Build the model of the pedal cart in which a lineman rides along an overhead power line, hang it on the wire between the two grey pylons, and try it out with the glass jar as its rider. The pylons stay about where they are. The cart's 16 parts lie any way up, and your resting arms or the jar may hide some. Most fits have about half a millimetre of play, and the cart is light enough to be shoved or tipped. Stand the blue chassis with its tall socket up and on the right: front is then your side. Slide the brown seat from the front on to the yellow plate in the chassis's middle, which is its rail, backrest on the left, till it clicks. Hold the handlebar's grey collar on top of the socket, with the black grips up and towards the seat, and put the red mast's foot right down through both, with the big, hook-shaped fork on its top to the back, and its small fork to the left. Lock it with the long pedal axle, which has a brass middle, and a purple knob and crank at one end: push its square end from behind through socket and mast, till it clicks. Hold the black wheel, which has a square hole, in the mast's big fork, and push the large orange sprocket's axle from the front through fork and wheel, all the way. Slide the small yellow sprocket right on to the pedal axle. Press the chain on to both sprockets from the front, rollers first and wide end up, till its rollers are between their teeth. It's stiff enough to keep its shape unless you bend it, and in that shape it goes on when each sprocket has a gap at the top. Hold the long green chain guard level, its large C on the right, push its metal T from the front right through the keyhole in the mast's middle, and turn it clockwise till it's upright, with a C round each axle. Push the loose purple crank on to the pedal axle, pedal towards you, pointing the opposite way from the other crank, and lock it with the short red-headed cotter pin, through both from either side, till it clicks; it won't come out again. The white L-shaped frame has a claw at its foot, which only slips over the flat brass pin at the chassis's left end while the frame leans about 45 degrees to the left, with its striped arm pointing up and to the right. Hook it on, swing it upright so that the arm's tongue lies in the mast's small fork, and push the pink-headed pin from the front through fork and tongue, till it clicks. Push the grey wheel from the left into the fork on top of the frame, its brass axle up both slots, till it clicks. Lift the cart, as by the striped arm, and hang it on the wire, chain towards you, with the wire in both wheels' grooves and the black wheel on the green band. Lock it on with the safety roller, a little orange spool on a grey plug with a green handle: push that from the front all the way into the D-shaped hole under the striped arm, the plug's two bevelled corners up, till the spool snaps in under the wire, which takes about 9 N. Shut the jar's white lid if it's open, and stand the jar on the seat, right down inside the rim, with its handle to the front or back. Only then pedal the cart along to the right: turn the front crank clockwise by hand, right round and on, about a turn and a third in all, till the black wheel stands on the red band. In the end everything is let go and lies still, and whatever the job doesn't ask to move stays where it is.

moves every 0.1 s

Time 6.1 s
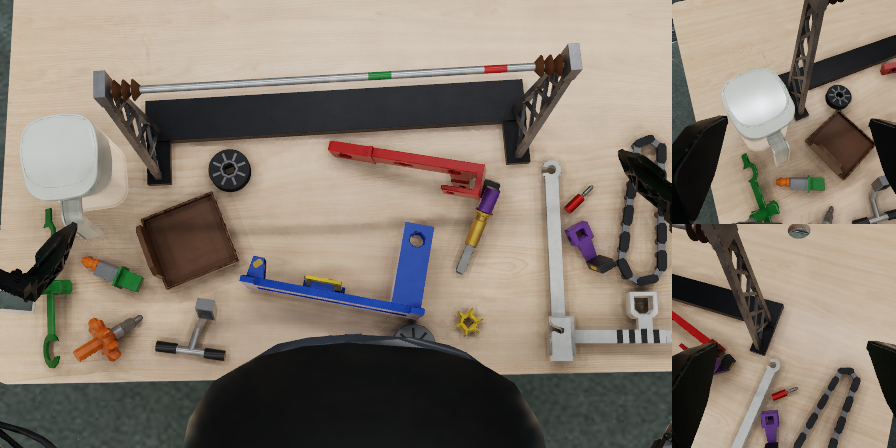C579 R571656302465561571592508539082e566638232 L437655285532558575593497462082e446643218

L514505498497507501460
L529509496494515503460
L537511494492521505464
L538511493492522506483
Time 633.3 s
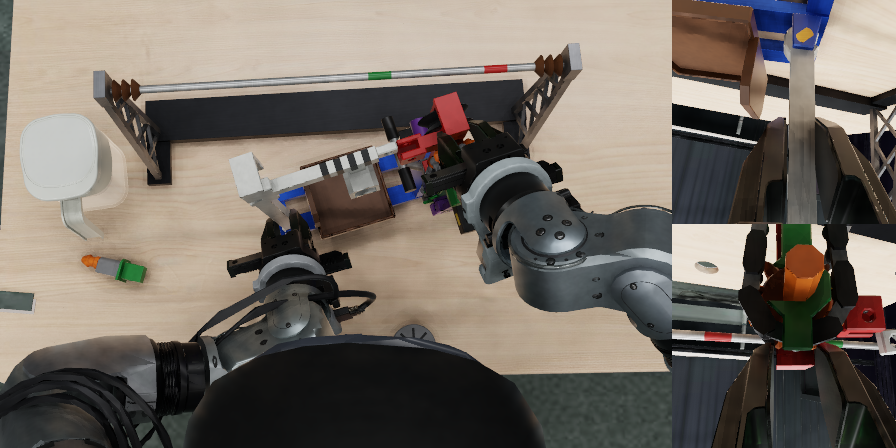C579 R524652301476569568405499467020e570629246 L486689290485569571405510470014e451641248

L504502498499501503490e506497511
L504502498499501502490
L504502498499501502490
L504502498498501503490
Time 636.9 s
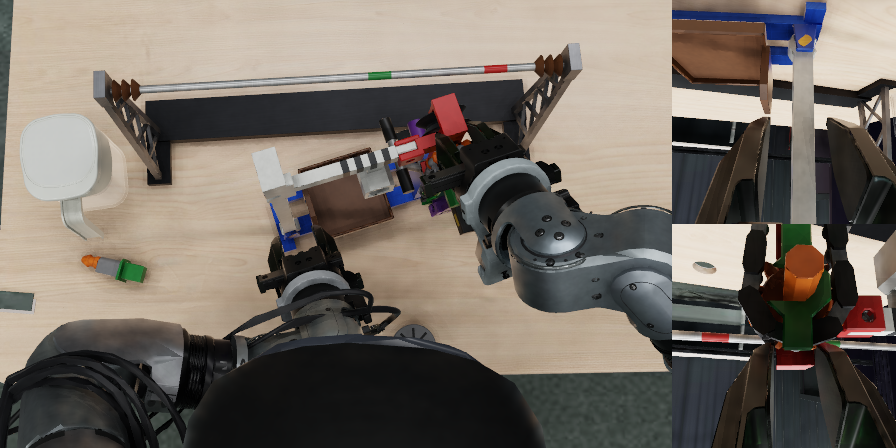C579 R524652301475569568406499467020e570629246 L489686283477572566405499467032e456641251

L504492495500499496500
L506495500499497493500
L510503493494493490500
L511511484488490488500
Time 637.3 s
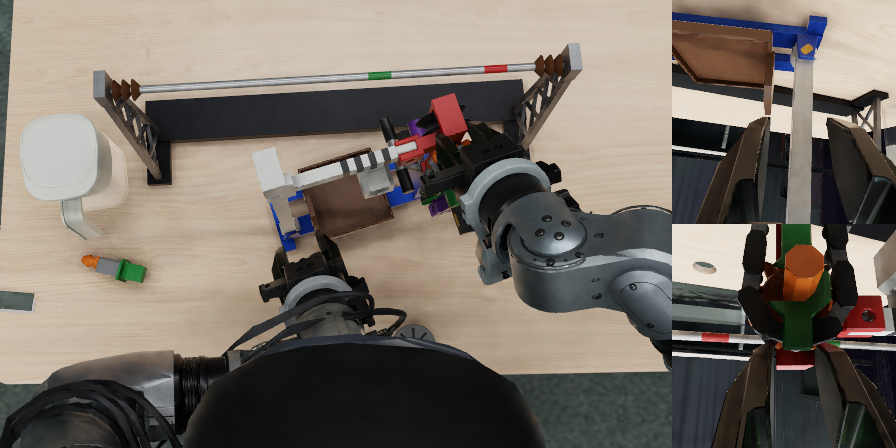C579 R524652301475569568406499467020e570629246 L491686281479576561408505462032e456644245

L513513480486488487500e509504498
L511513480485487488500e509503499
L513513478484487489500
L513513476484487489500
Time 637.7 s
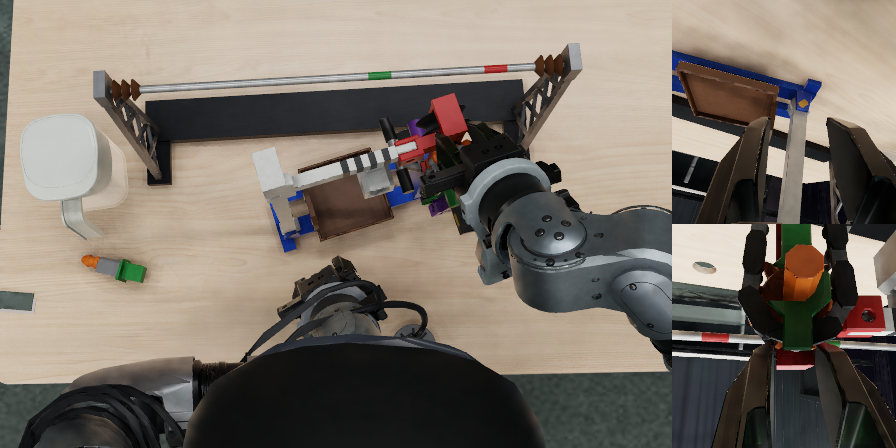C579 R524652301475569568406499467020e570629246 L496690274483588543416510446032e459646243

L513512476484487489500
L512511476484487490500
L514509475483487491500
L514508475483487491500
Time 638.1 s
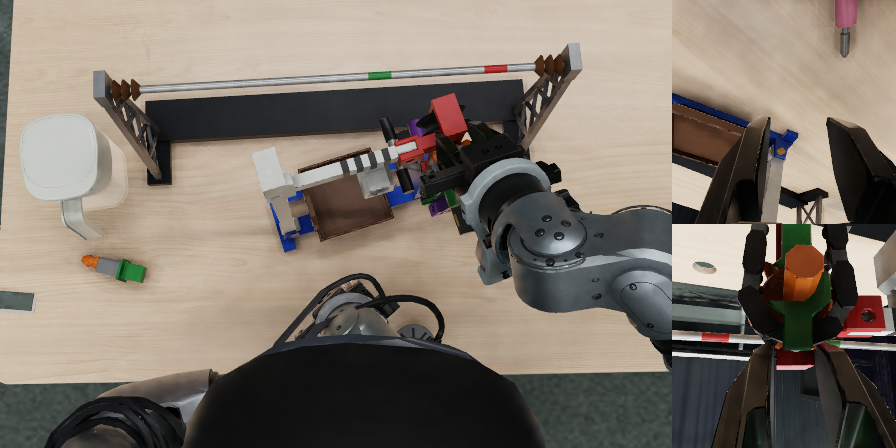C579 R524652301475569568406499467020e570629246 L500694266488597523428508431032e463647241

L509506482488491494500
L508504484490493496500
L508504483490493496500
L510503482490494496500
